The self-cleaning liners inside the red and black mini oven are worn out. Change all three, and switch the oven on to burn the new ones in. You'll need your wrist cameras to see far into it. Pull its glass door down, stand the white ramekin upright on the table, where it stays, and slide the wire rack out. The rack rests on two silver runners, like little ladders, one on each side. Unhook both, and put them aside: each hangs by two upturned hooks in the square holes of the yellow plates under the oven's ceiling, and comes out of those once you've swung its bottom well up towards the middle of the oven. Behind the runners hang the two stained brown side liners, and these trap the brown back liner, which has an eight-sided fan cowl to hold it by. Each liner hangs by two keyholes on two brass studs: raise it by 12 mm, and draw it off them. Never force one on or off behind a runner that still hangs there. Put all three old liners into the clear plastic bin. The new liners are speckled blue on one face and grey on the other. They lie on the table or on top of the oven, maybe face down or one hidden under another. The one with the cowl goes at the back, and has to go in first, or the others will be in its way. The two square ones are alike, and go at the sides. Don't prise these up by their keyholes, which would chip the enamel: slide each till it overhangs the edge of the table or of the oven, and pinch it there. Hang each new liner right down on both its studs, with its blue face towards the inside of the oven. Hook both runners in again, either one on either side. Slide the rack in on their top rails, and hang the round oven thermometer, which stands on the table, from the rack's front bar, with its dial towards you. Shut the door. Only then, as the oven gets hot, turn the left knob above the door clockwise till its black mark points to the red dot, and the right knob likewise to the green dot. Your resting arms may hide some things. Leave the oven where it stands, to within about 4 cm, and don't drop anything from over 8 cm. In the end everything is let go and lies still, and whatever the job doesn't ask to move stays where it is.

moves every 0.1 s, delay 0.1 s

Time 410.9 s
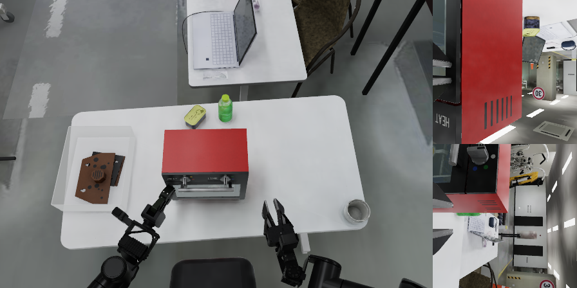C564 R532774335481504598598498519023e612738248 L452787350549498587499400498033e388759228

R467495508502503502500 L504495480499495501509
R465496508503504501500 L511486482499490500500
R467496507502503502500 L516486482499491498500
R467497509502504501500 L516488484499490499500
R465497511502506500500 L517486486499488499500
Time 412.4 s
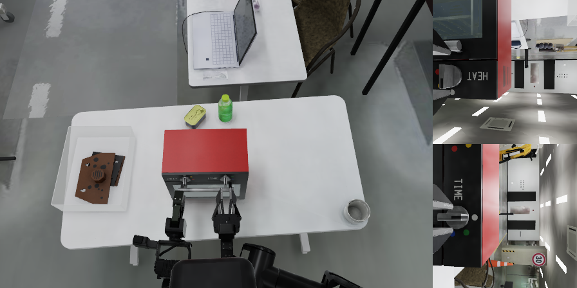C564 R501772344499499600600499501022e580767255 L463773342507499600500400499041e418772215

L509498501500495500500
L509499501499495500500e513505510
L508499501499497499500e505504513
L507498501
L504500499
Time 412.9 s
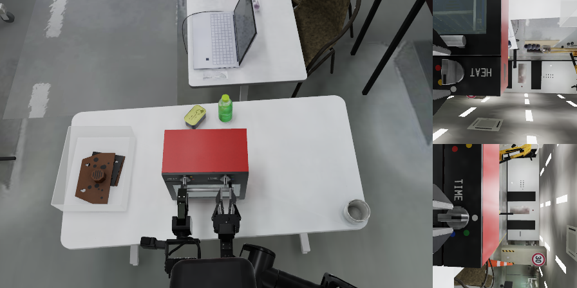C564 R500772343499499600600499501022e579767254 L466772343499499600499400499041e424774218

L503502499
L503502499
L502502498
L502502498
L502501499
L502501499
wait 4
R500499506 L501500506
R500499513 L501501513
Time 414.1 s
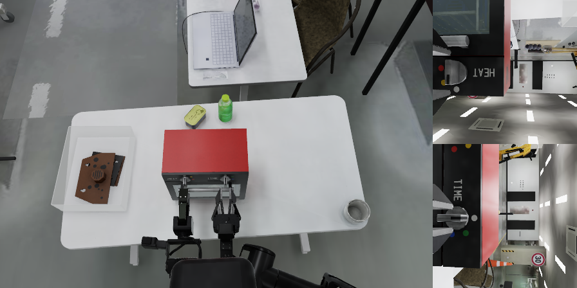C564 R500772344499499600600499501022e579768255 L467772343500499600499400499041e424774220

R501499515 L500499515
R501499513 L499498513e495502519
R500499511 L499499511e492501519
R500499511 L501498511
R501499507500500501478 L501498507501500501460
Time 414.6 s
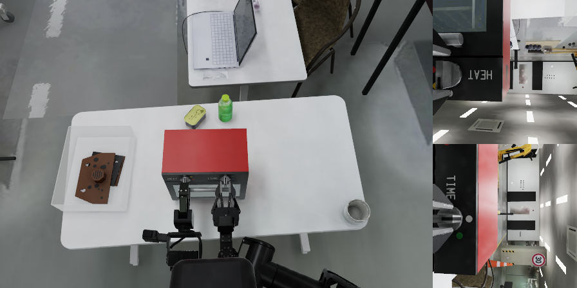C564 R500772350499499600600499501022e578768257 L467773349500499600499400499041e423775225

R501499503500500501478 L500499503500500500460
R500499501500500500487 L500501501500500500467
R500499501500500500491 L500501501500500500467
R500499501500500500491 L500501501499500500467
R500500501500500500491
R500500501501500520491 L500501501500500516490
